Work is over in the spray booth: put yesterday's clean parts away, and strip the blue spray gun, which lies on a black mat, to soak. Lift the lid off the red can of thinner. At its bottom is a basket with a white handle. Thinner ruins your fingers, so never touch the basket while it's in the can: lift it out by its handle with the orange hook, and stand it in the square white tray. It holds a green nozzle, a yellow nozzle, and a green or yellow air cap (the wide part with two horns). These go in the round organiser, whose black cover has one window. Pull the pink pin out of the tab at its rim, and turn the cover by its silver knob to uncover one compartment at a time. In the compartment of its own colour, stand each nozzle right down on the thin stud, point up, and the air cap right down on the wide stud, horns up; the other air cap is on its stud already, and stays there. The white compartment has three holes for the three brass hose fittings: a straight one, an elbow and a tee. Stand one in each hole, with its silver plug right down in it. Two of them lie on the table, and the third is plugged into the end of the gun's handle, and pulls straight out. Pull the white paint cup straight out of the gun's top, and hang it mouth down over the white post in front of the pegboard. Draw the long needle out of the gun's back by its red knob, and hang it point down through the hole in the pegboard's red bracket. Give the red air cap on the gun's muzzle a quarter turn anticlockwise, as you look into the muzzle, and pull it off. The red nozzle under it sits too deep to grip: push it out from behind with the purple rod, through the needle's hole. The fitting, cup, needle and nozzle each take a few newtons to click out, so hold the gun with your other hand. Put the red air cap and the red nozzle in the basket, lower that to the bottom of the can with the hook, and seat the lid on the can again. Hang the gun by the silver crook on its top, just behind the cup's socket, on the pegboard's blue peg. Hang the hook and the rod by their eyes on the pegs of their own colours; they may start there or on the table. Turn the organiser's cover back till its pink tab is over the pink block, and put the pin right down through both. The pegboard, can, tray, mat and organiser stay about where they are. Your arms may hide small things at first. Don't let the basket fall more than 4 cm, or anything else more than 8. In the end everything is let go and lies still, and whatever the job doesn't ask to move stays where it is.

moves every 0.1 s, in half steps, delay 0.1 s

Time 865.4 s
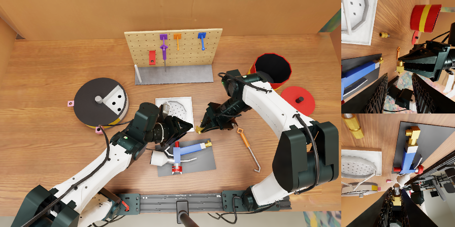C570 R526673295440573468531485406015 L514667294584551521544415529041

R497504499 L502500495
hold
R499504498
hold
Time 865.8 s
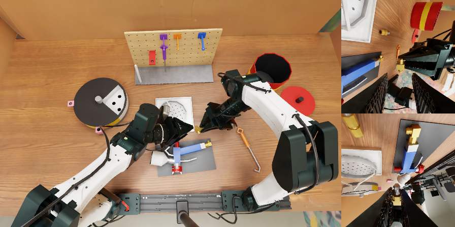C570 R526673295440573468530484406015 L514667293585550519543415530041

hold
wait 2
L516508505500498500494
L532516507502498499494
L536514514500496500495
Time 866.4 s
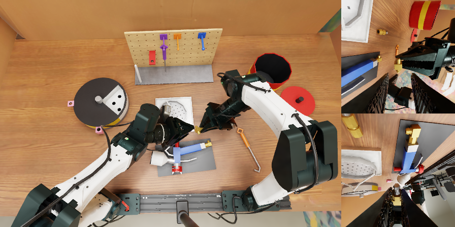C570 R526673295440573468530484406015 L516666293586548519542414528037

L529508523501494502500
L526496529504492500500
L521486529506492499500
L517486527506494499500
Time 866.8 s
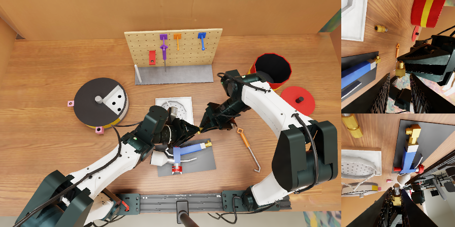C570 R526673295440573468530484406015 L521670293586548517542414529033

L514490524504494500500
L513494523504494500500
L513496520504494500500
L512498518503494501500
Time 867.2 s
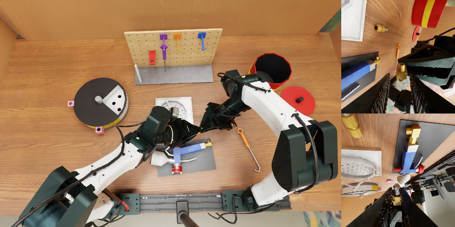C570 R526673295440573468530484406015 L522671293586548517542414530033

L512504516
L507502517
L505498518504496503500
L503496517504496503500
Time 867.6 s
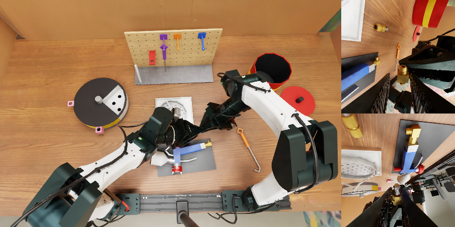C570 R526673295440573468530484406015 L523672293586548517542414530033

L503496517504496503500
L503494517504496503500
L503494517504496503500
L504492516505496502500
L504490516504496500500
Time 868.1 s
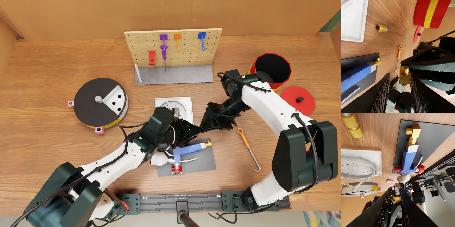C570 R526673295440573468530484406015 L523673293585549517543415531033

L504490511
L504492507
L502494503
hold
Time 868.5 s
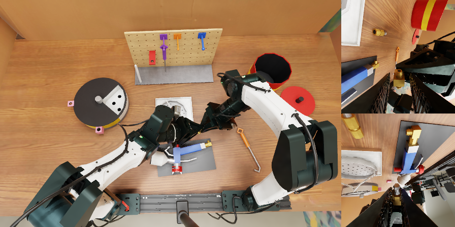C570 R526673295440573468530484406015 L524672295585549520542415530033

hold
hold
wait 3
L499502498500500500467
L499502498500500500467
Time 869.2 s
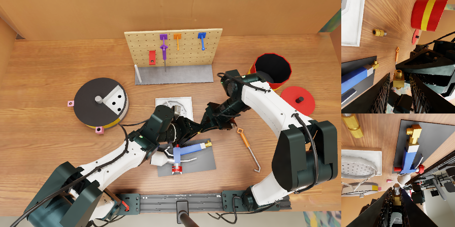C570 R526673295440573468530484406015 L524672295585549520543415530024

L500500500500500500485
L500500500500502500485
L500500500502502499485
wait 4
R502500499500500500529
R502500499500500500529
R500500500500500500521
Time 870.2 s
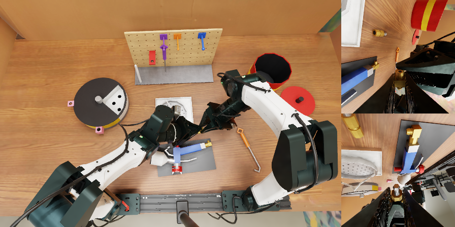C570 R526673295440573468530484406032 L524672296585549520542414529016

L500502496
L498502497
L498502497
L498502497
L498504497
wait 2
L490504494497498502490
L482506487
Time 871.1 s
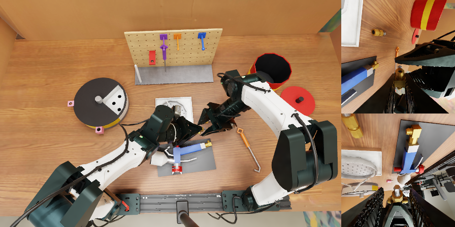C570 R526673295440573468530484406043 L524672295585549520543414529016

L463490484
L448470481
L440438499509498495490
L441422510515500494490
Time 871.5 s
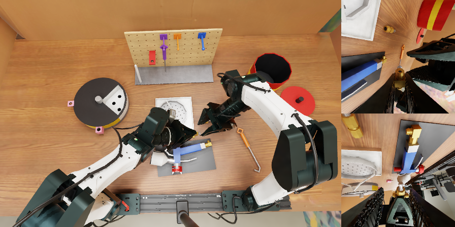C570 R526673295440573468530484406043 L518672292583553518545417534016

L462440510515502494490
L461460524514506504490
L449480536506508515490
L435482552510508522490
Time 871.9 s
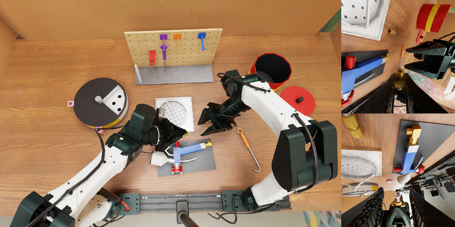C570 R526673295440573468530484406043 L508669292581557517548420537016

L437478563515512523490
L434484562516514525490
L430488564517514527490
L451486552520512519490
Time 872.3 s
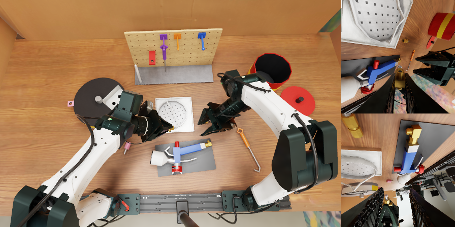C570 R526673295440573468530484406043 L496670297572569511560431539016

R504500503 L447490553519510521490
R505500504 L435496552513510527490
R507500505500502500500 L419502564511508533490
R506500503 L440500557515506526490
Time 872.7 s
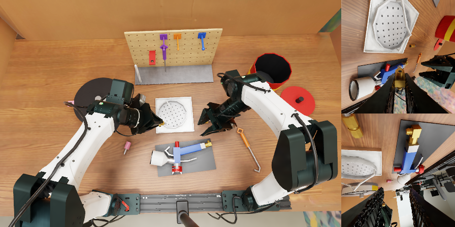C570 R526673295440573468530484406043 L487670302565576507569438537016

R512510514504502495500 L436502554514508529490
R520518523509504491500 L428502552509508532490
R528526530512506484500 L412506561507508537490
R528524521507504484500 L430504551509506529490
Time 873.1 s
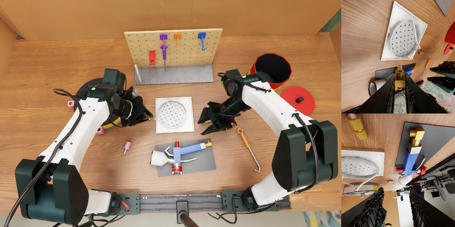C570 R526674297440574471530487405043 L477671308555584505578447534016

R534534515504506479500 L429506549509508532490
R539544517504508475500 L422506548505506534490
R548556517504510470500 L408508556503506537490
R542546509498508476500 L425506546506506531490
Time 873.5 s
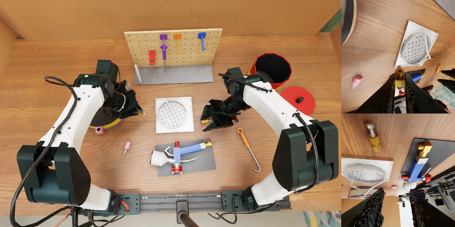C570 R529678301444580477528492404043 L467672314543590503585458532015

R543544515502508476500 L424506545504506532490
R543544524507508475500 L418504546503506535490
R547546531509510472500 L404506554502506540490
R542538518504508475500 L423506543502504533490
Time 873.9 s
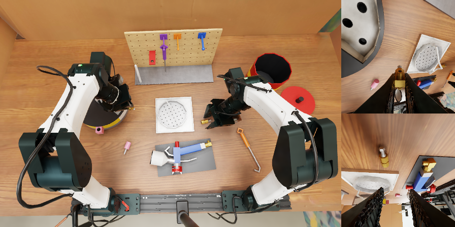C570 R533683305451586483525495403043 L458674320531595501591470529015

R537530521503508477500 L420506540502506533490
R532524528507508480500 L413504542502506536490
R530520538513508482500 L399504552500506541490
R527514531509506483500 L420504538500504532490
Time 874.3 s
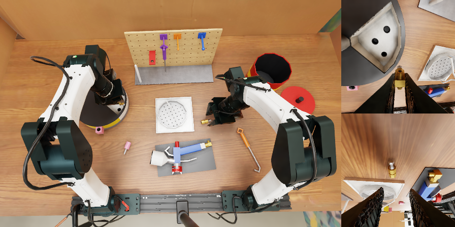C570 R536686309457590488523498403043 L447675326518598499595483527015

R522510520504506486500 L436524525500504528490
R518508513501506490500 L447538511497504523490
R517504514502506492500 L452546509496502521490
R514504513503504494500 L458538503495500516490
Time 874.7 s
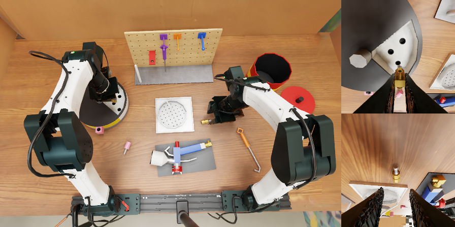C570 R537687311460591490522499402043 L440678329508600498597493524015

R514504513503504494500 L469536497495500512490
R512502509502504495500 L476536495496498509490
R508500507 L478540494496498509490
R504500507 L479540491493498508490
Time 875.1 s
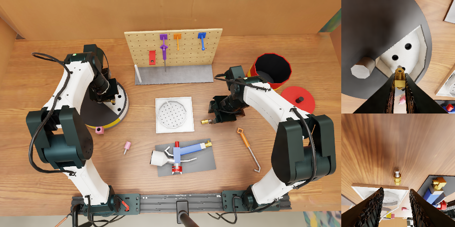C570 R539688311462592492520499402043 L438683330505600498597496523015

R501498506 L480534493493498508490
R500496504 L481522499498498508490
R499496503 L482512505500498509490
L483506510502498508490
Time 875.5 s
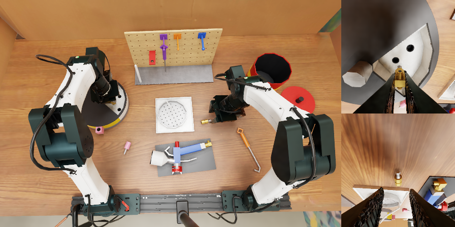C570 R539688312463592492520499402043 L438686330505600497597496523015

L484502512502498508490
L484504512502498508490
L485504511502498508490
L485504511502498508490
L484502509502498508490
L484504509502498508490
L484504509502498508490
L487504505501498506490
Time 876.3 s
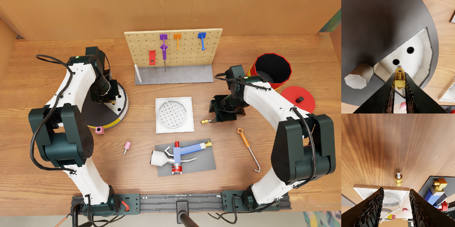C570 R539688312463592492520500402043 L437686331503600499597497523016

L490502503
L493500504
L495498503
L497498504
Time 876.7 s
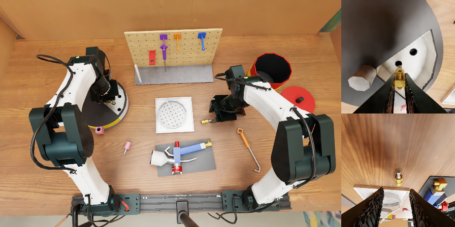C570 R539688312463592492520500402043 L436686331501600499597499523016

L497498504
L499498503
L499498503
hold
L499498503
L501498502
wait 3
R494516497500498500492 L504504500497502499490
R487528493499498498492 L504510500
R485534490 L506514499
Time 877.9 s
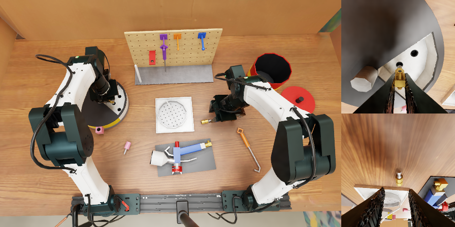C570 R539688313463593494520501402038 L436686332501600499597499524016

R487544477494498497500 L506516494495502498490
R488550470491498496500 L506516494495502498490
R490552466488500495500 L506518494495502498490
R494544469488500495500 L506512494
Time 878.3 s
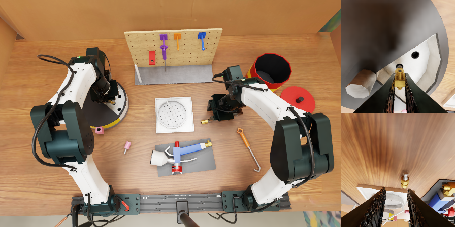C570 R537691315462593497520505402036 L436688332501600498597500524016

R495542471489500497495 L506512494
R494542473489500497495 L506514494495502498490
R493546472489500497500 L507516492493502499490
R492546470489500497500 L507518492493502499490
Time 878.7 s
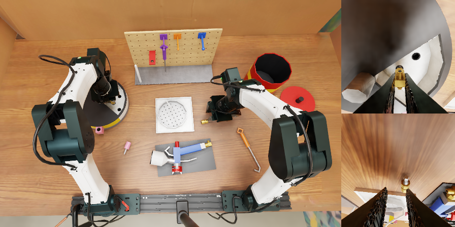C570 R537693315462593497519505402032 L436690332501600497597500524016

R496540468489500497500 L507512492
R496534468489498497500 L507508492
R497528470489498497500 L507506492
R498528471489498497500 L507506492
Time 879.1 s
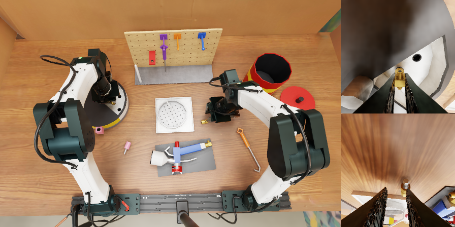C570 R536695315462593497519504402032 L436691332501600496597500524016

R498528471489498497500 L507506492
R498528471489498497500 L507506492
R498528471489498497500 L505506493
R499526473489498497500 L504506495
R499526473489498497500 L503504494
R499526473489498497500 L502504495
R500526472489498497500 L502504495
R501526474489498497500 L502504495
R501526474489498497500 L502504495
R501526474491498496500 L502504495
R501526474491498496500 L502502495
R501526474491498496500 L502502495
R502526476491498496500 L502502495
R502526476491498496500 L502502495
R502526476491498496500 L500502496
R502526476491498496500 L500502496500500500515
R502526476491498496500 L501502497500500500515
R502526476491498496500 L500502496500500500512
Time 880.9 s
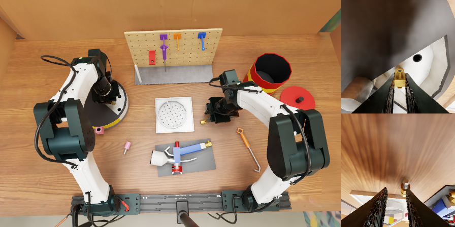C570 R536695314462592496519504402031 L436691331501600495597500524023

R502526476491498496500 L500498504
R502526476491498496500
R502526476490498494500
R504526475490498494500
R503526477491498496500
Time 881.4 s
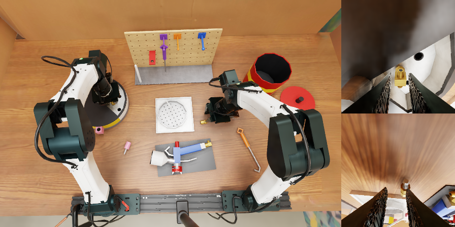C570 R535695314461592496519504402031 L436692330501600494597500524029

R505526476491498496500
R505526476490498494500 L499496503
R504508491498500497500 L500484504
R501490506503500498500 L500470504507500501500
R510476506 L498456505510500501500
R517462506 L500442504512500500500
R522448511505500497506 L499424503517500502500
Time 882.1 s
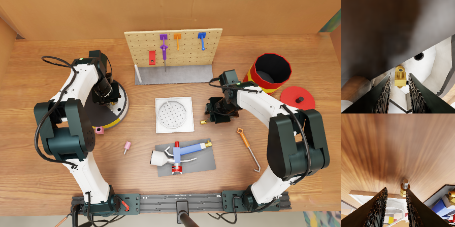C570 R536695313462592495519502402031 L436691330501600494597500524029

R521432525513500499506 L500410504522500502500
R521424537519500501506 L499410503522500502500
R520422539522500502500 L500416500519500501500
R513440532517498502500 L500444500512500500500
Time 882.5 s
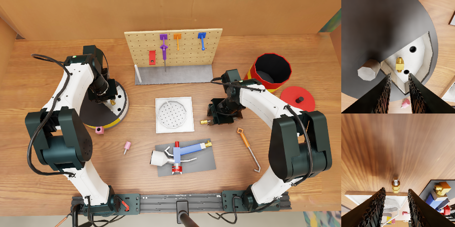C570 R538692311464593490518497402038 L436681330501600502597499524029

R511458524514498501500 L501468502507500501500
R508470518512498500500 L499480503
R509474516510500501500 L500484504
R509480511507500501500 L499486503503500501500
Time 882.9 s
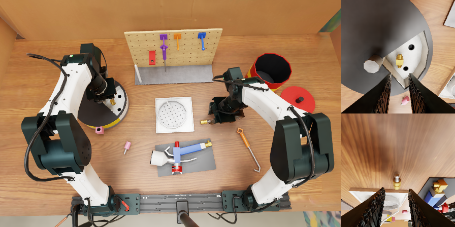C570 R539690311464593491519498402039 L436679330500600503597499524029

R509484509 L499490503
R509484509 L499490503
R509484509 L499490503
R508484507 L499490503
R508484507 L501490502
R506484506 L499490503
R506484506 L499490503
R503486505 L499490503
R502492503 L499490503
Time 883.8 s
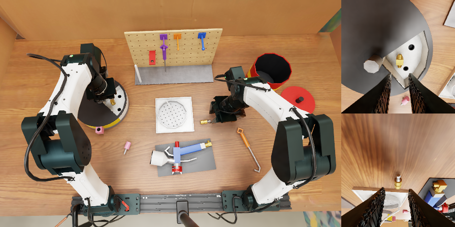C570 R540689312464593493519500402039 L436679330500600503597499524029

R498496501 L499490503
L499490503
L499490503
L499490503
L500490504
L500492504
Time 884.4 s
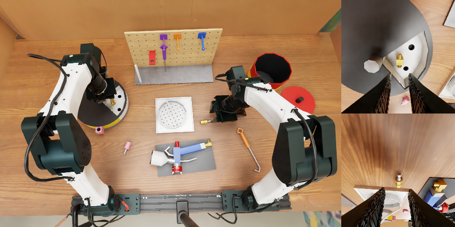C570 R540688312464593494519501402039 L436679330500600503597499524029

L500494504
L499496503
L499496503
L499496503
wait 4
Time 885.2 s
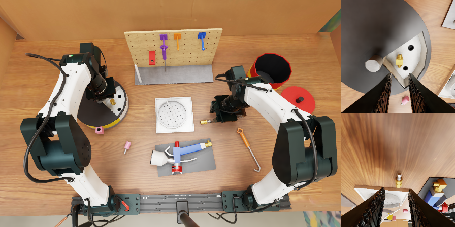C570 R540688312464593493519501402039 L436678330500600505597499524029

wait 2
R500518488493498499500
R502534476486498499500
R491550471487504498500
R479566466486508496500
R475572468486510496494
R475568473486510496494
R486564476486508496494
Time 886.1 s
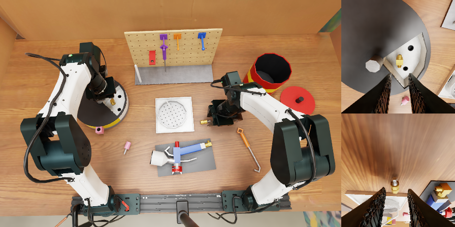C570 R537694310464593494517500401035 L436678331500600505597499524029

R489558476487504498500
R490534494495504498500
R489510509501502502500
R491508508
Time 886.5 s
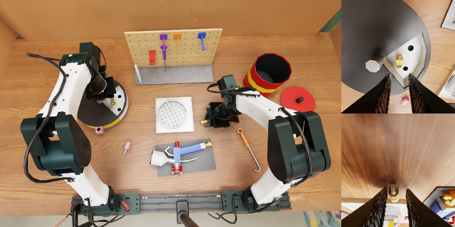C570 R536698309464593494514499401031 L436678331500600505597499524029

R492508507
R492508507
R492508507
R492508507
R492508507
R493508504
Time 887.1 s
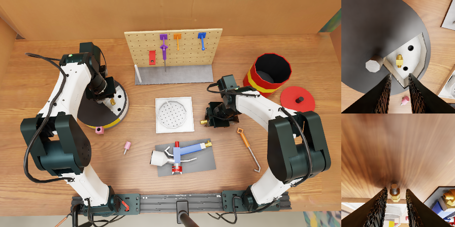C570 R536698310464593495514500401031 L436678331500600505597499524029

R494508501
R497506502
R498504501
hold
